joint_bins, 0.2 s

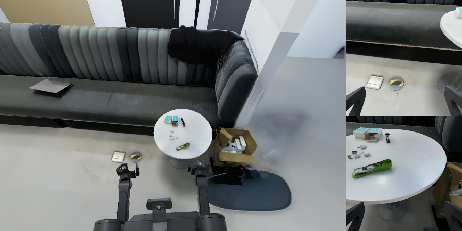R joints 4 5 -2 -106 -6 0 32, 447 -238 74, 94 -1 -33, -1 -100 0, 99. L joints -4 -6 1 106 5 1 -32, 447 238 65, 94 2 -35, 1 -100 -1, 99. Camera -50 -46 1229, 62 -3 -78, -5 -100 0

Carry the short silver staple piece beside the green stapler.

120 129 130 133 128 133 138 242 128 128 128 128 128 128 128 253
